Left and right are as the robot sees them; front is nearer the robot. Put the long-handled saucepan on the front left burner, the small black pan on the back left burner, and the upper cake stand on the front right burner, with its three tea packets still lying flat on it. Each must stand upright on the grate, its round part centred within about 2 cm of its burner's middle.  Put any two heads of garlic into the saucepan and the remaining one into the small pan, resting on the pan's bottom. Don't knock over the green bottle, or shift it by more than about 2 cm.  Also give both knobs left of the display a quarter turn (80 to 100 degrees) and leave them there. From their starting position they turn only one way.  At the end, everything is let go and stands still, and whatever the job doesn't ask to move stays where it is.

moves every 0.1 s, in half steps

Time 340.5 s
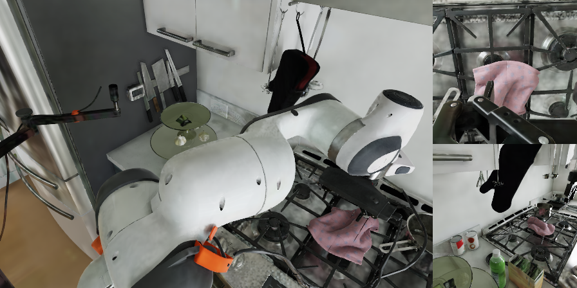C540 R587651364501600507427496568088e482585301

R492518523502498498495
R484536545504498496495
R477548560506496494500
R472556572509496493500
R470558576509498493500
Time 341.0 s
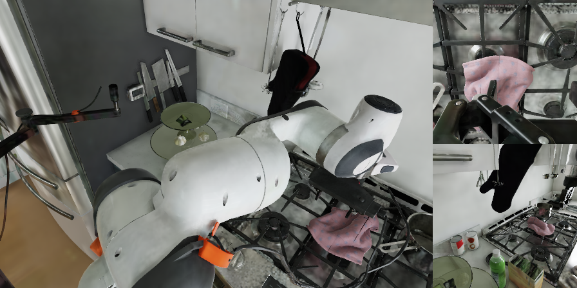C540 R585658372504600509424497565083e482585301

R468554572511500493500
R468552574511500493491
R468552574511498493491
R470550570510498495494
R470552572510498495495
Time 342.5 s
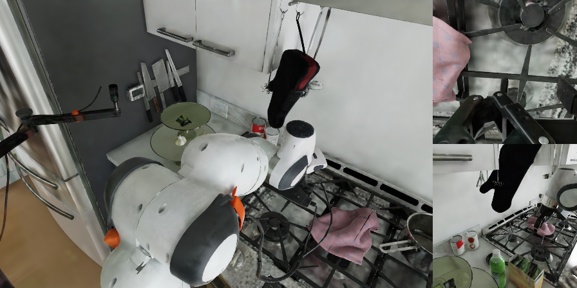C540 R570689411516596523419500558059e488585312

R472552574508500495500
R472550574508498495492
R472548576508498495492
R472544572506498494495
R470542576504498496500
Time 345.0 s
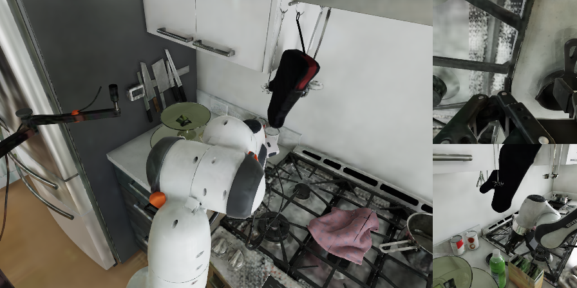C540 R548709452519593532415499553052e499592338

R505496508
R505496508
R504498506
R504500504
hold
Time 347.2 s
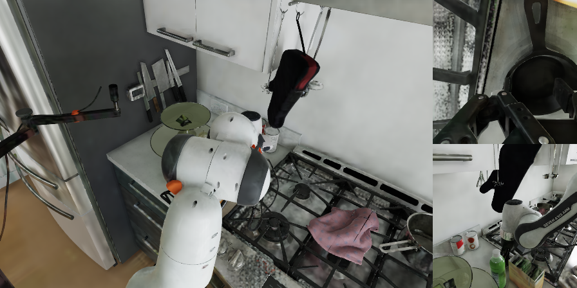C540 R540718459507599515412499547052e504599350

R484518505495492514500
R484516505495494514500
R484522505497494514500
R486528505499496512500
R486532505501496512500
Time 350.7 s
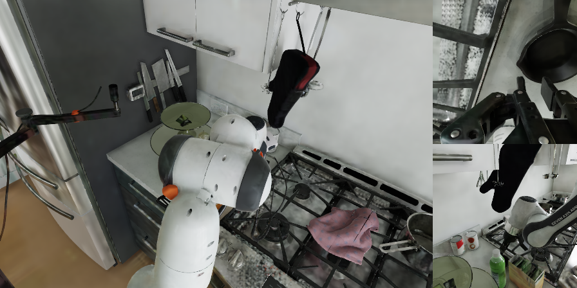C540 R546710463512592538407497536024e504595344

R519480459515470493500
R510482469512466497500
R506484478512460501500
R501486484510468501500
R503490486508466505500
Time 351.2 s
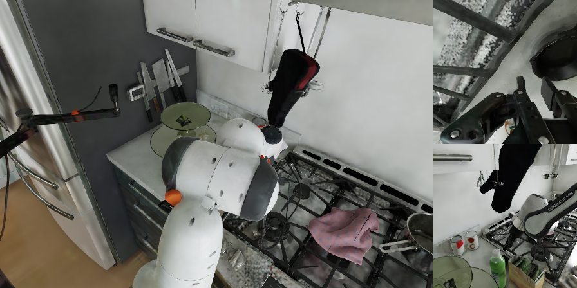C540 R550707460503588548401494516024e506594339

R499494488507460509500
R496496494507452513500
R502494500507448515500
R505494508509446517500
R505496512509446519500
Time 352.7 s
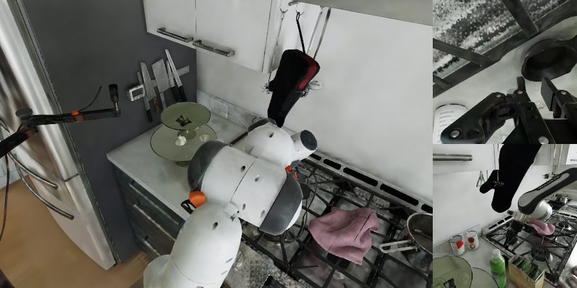C540 R551706459471582549405482473024e517598338

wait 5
R493518510
R486538521
R482554531
R483558537
R487554537
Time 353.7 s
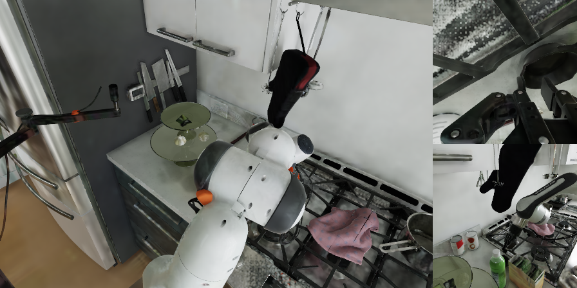C540 R548712462469582548406480473024e520600340

R494546532
R498536528500502494500
R502530522500502494500
R502526520499502492500
R503524518499500492500
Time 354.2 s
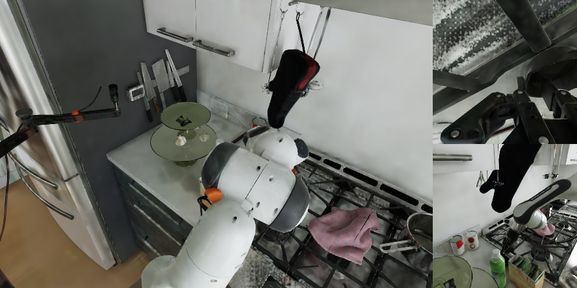C540 R546718465468581549406479473024e524604344

R501522518499500492500
R501522516499502492500
R503522514499502492500
R505518512498502494500
R505514510498502494500
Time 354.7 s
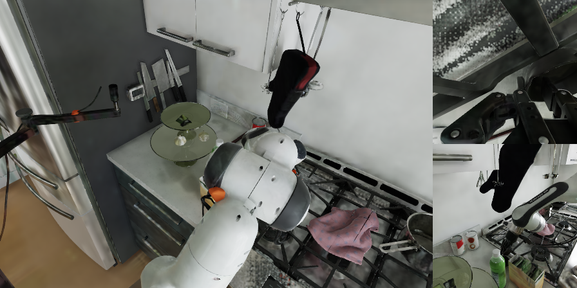C540 R545720467468581549406479472024e525605345

R507510509499502492500
R508508507499502492500
R508506505499502492476
R506506504499502492476
R504506504498502494479
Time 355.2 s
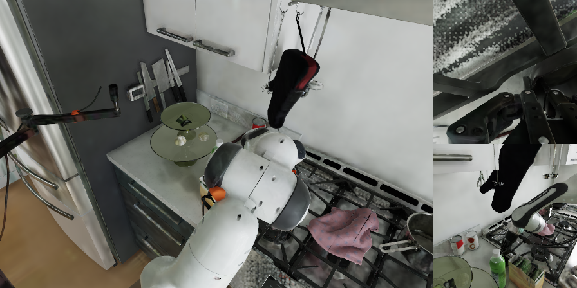C540 R546721468470582549406482472010e525606346

R502506502498502496490
R500506500498502498491
R500506496498502500491
R500506494498502500491
R500506494
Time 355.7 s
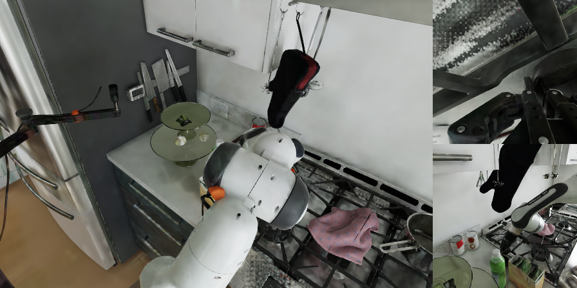C540 R546721468471582549405482473009e524606346

R500506494
R500506494
R500506494
R500506494
R500506494
R500506494
R500506494
R500506494
R500506494
R500506494
R500506494
R500506494
R500506494
R500506494
R500506494
R500506494
R501494492496500506491
R503484490495500514491
R503466486492500521491
R505450484492498527491
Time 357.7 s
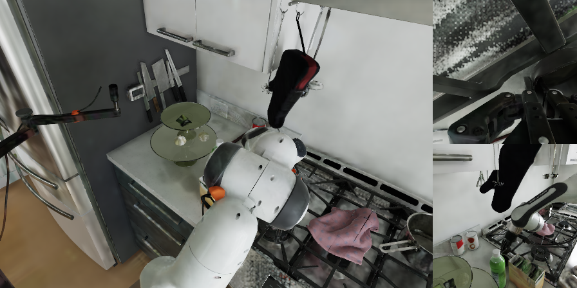C540 R546721467469582548406479475009e525606346

R512422475496502528491
R518396469500508524492
R537392463503518518492
R545394459505526516493
R541406461505526514493
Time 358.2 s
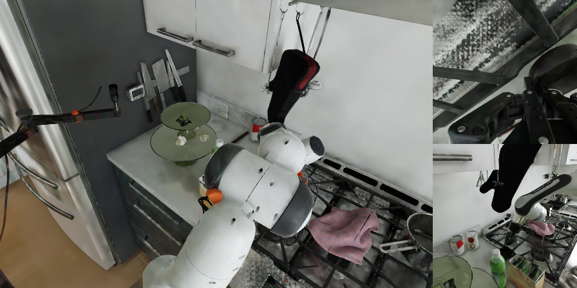C540 R556711461466580548406469484008e524603341

R543424457505530512493
R550436456503532510493
R556444454503534510493
R565450459503536508493
R569452465506536506493
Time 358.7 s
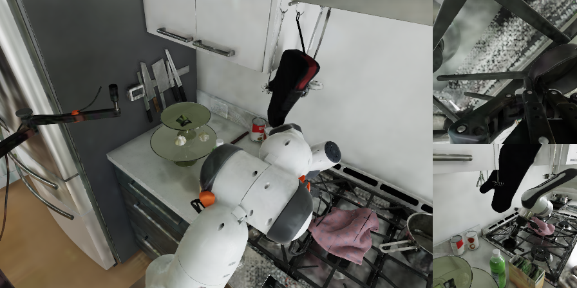C540 R569707453474580554406466504008e522599336

R568454471506534506493
R570458475506534504493
R574460480508534505493
R573462486508534505493
R575464490508532507493
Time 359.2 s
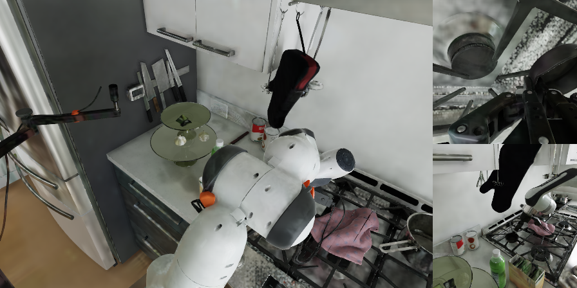C540 R586706446486581557408467524008e523599334

R579466494510532507493
R578468500510530505493
R560468509510522505493
R551472514511518507493
R545472516511516507493
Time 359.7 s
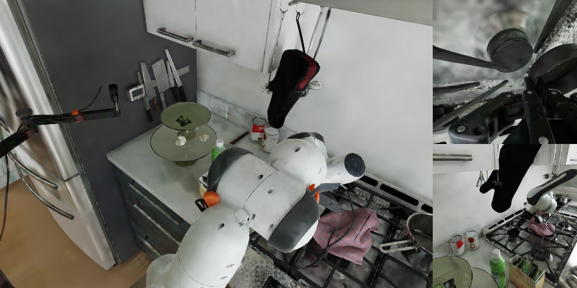C540 R598706442495581558413468537008e525600334

R543472515510516505493
R539470517510514505493
R533470517510512505493
R529470518510510505493
R525470518510508505493
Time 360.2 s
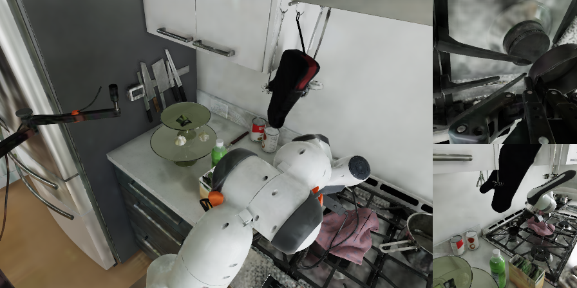C540 R604706441499581559416467543008e527601334

R523472518510508505493
R523472518510508505493
R523472518508508505493
R517470519508506505493
R510470521508504503493
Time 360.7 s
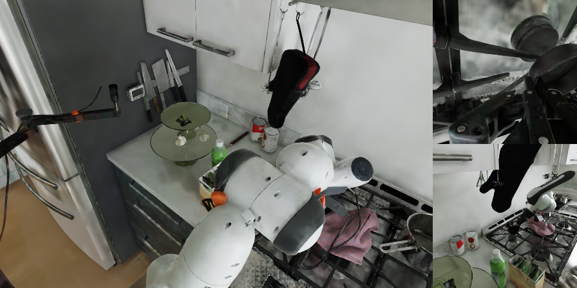C540 R607707441501580560418466546008e528602334

R506470521508502503493
R504470520508502503493
R502470520508502503493
R502470520508502503493
R501474518508500503493
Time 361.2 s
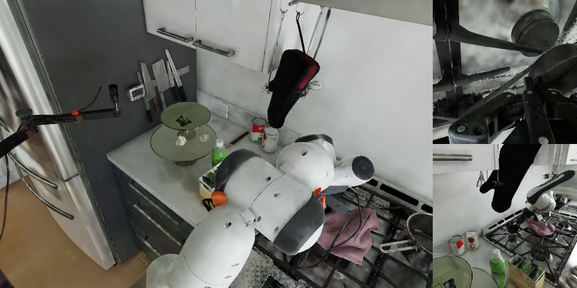C540 R608705442502580560418466547008e528602334

R497480516506500504493
R495488510504500504493
R494496504
R496500500
R496502498
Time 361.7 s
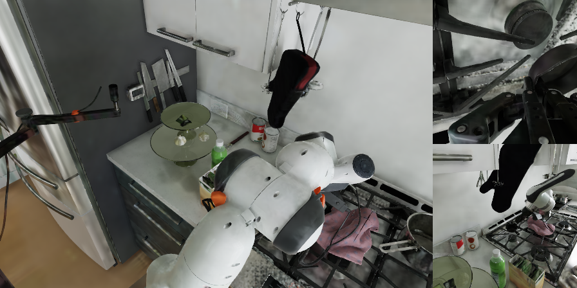C540 R608703444501578562419464546008e528602334

hold
hold
R502500496
hold
hold
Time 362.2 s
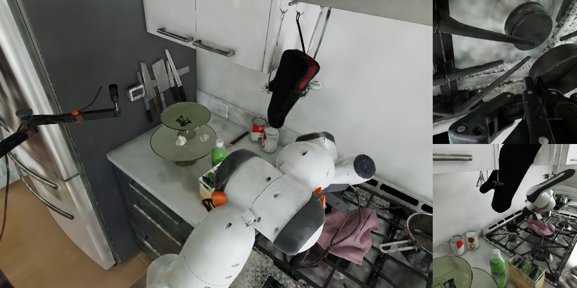C540 R608703443500578562419464546008e528602334

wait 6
R500512502
R500522504
R500528506
R502528506
R504526506
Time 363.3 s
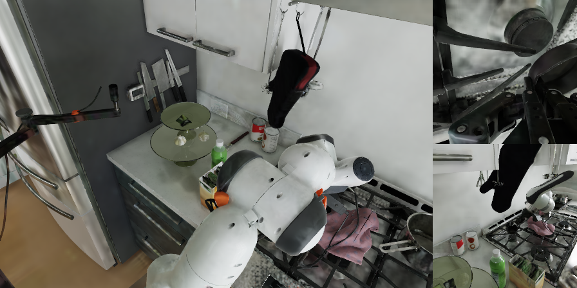C540 R607706444499579562419463546007e529603335

R506518506
R508516507
R508516507
R508516505
R508512505
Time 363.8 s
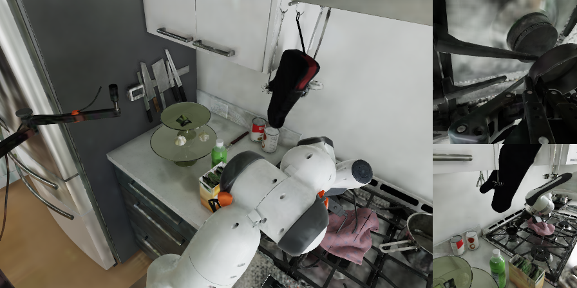C540 R607709444498579562419463546007e531605335

R508508505
R508504505
R506504504
R504504502
R502506502
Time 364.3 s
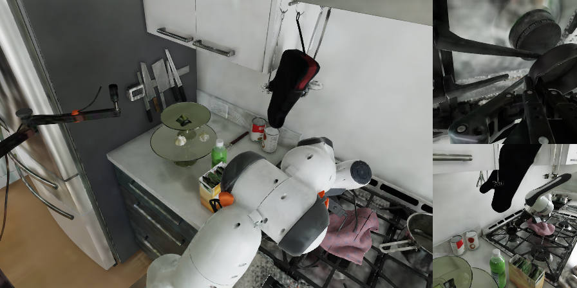C540 R608709445500578562419463546007e531605335

R500506500
R498506498
R498506498
R498506498
R498506498
R498506498
R498506498
R498506498
R498506498500500500515
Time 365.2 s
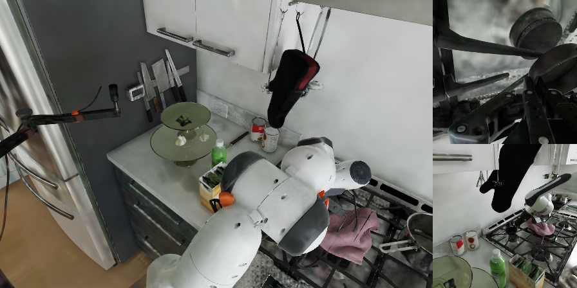C540 R608709445501578562419464546008e531605336

R498506498500500500515
R498506498500500500514
R498500498500500500505
R500492500
R500488500
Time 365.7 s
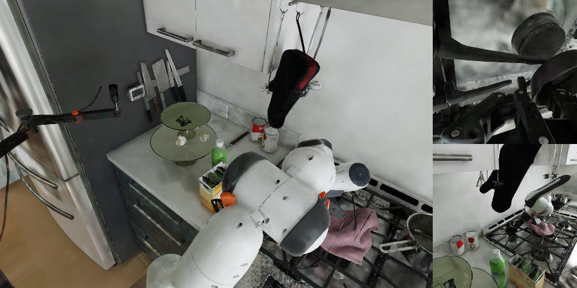C540 R608712444500578562419464546023e532606336

R500488500
R500488500
R500488500
R498492500
R498496500
hold
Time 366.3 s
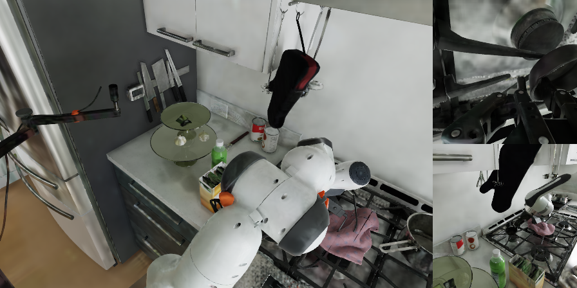C540 R608710445501578563419464546023e531605336

R496502498
R496502498
R496502498
R496502498
R496502498
R496502498
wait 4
R498466474
R498432450
R512408423494502500500
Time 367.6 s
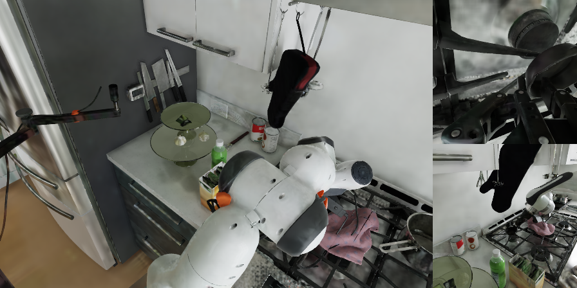C540 R608706442500578563419463546023e529603334

R523396406486504497500
R544404397476508496506
R558420396466510495506
R570434401460512495509
R581438410458514493505
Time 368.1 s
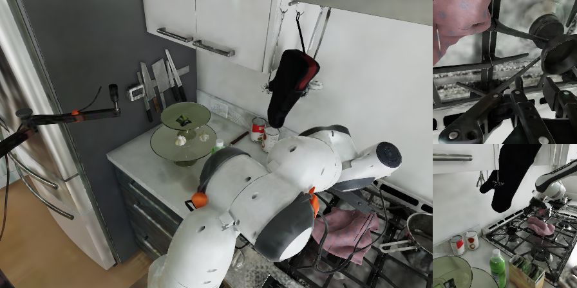C540 R617688424505586550420473554031e520595328

R582446424462514493509
R579454436466514493500
R572462447470512496500
R574468448472510496500
R580472448472510494500
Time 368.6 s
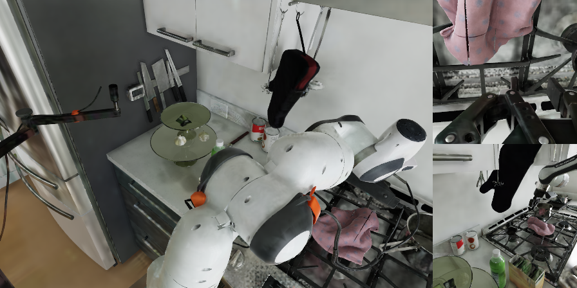C540 R627678410510594533423486562037e520595327

R582480450474510494500
R588488451474510494500
R592492449474510494500
R592496451474510494500
R596500449476510494500
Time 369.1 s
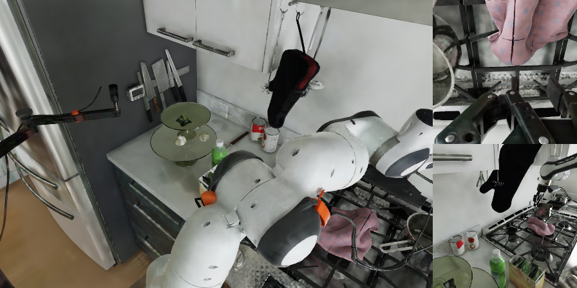C540 R639673398513597520426496567037e525598328

R596504449476508494500
R592506453478508494500
R575508468482508495500
R568510475484506495500
R562510479486506495500
